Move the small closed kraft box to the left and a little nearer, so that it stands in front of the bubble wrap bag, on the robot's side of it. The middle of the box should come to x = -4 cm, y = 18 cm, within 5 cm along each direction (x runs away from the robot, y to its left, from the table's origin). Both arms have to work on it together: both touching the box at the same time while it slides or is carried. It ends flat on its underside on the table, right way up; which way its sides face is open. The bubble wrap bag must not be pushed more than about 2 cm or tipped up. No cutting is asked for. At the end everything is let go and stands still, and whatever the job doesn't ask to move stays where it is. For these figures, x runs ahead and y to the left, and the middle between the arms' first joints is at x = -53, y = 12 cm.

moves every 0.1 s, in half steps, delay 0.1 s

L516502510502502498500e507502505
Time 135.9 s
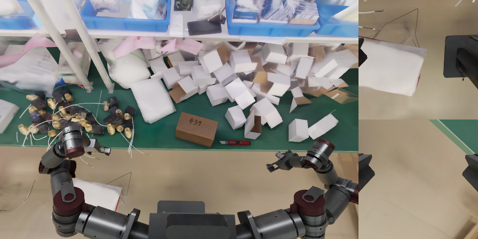C565 R637788321504596527579481558082e680742284 L399785327499600503600501496083e361739301

L560508536505512489500e525508517
L615512569509522479500e547516530
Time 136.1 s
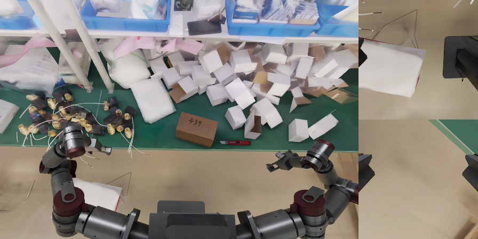C565 R637788321504596527579481558082e680742284 L404786331503600505600498492083e363739303

L661512597516530473500e568520541
L692506617524536472500e587520546
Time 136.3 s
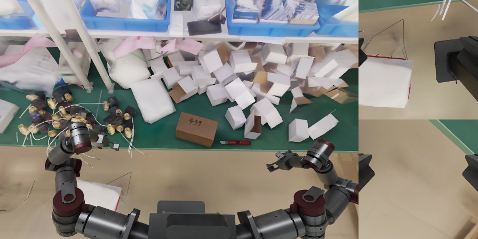C565 R637788321504596527579481558082e680742284 L416787338510599508598491484083e368741305

L711496626533540473500e601516544
L720484627539544478500e611512541
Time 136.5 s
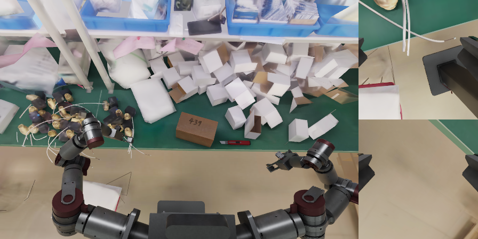C565 R637788321504596527579481558082e680742284 L442787355525595519592483465083e380743311

L714472614544546484500e612506535
L699462595547542489500e605500526
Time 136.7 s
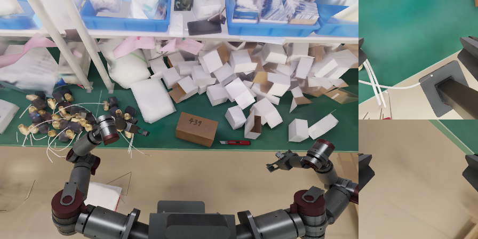C565 R637788321504596527579481558082e680742284 L459785365532591527586484451083e389743314

L672460573542538494500e593496517
L632462548534530497500e572494510
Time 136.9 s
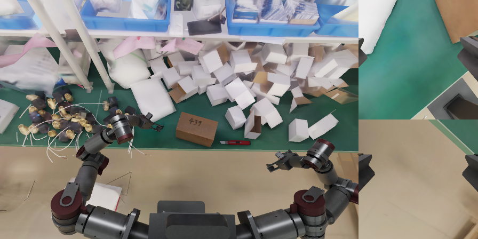C565 R637788321504596527579481558082e680742284 L483780377541583538575494434083e401743317

L582474525522518499500e543496504
L535490505508508499500e518498501
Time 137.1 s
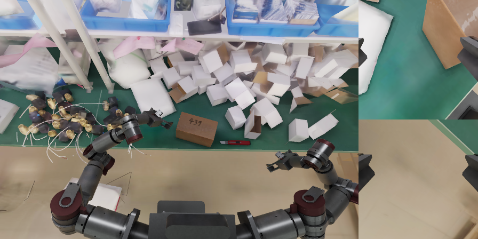C565 R637788321504596527579481558082e680742284 L490777380544580542571498429083e405743318

L510498499
hold
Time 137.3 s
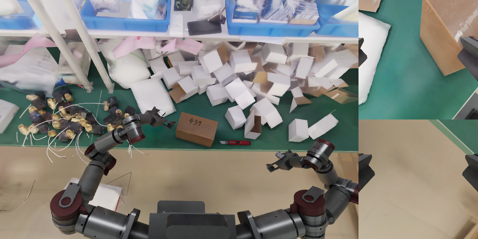C565 R637788321504596527579481558082e680742284 L492777381544579543570500428083e407742318

hold
L504500497
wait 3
R484502512503502504500e493506507
R440508545512508512500e472520528
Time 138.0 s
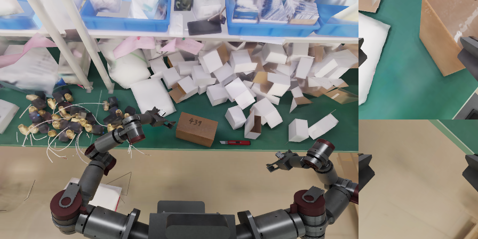C565 R636788322503596527580481557082e679743285 L493777381544579543570500428083e407742318

R383508585521514523500e443532552
R333496608530516530500e415534574
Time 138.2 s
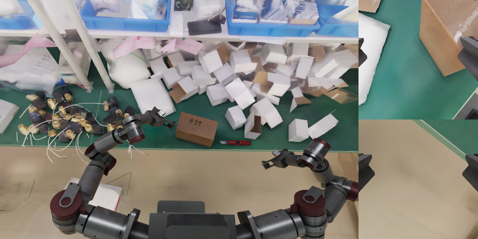C565 R624789331497594534585484550082e673746290 L493777381544579543570500428083e407742318

R300476615535512533500e397526585
R284452605537504535500e391514584
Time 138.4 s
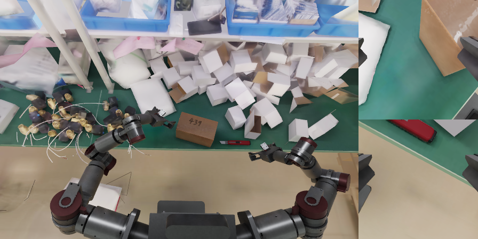C565 R604788343488588547590489542082e663749298 L493777381544579543569500428083e407742318

R296436583535500535500e395502571
R332436554530498528500e414494552
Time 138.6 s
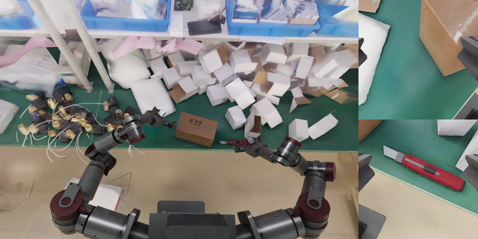C565 R582781353478579558592497540082e653749305 L493777381544579543569500428083e407742318

R395456527519496518500e444492534
R457480508507496507500e479496511
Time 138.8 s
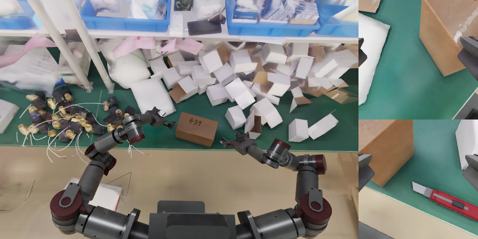C565 R572777355473573562591500540082e648749309 L493777381544579543569500428083e407742318

R492496501
hold
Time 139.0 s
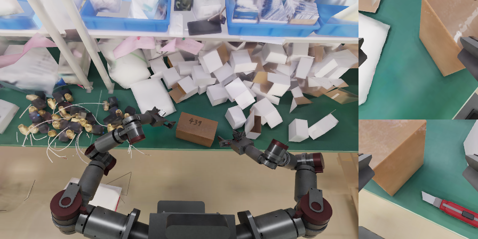C565 R569775356471572563591501541082e646749310 L493777381544579543569500428083e407742318

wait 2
R497510506500500500495 L504510501500500500495
R494518513500500500495 L508520503500500502495
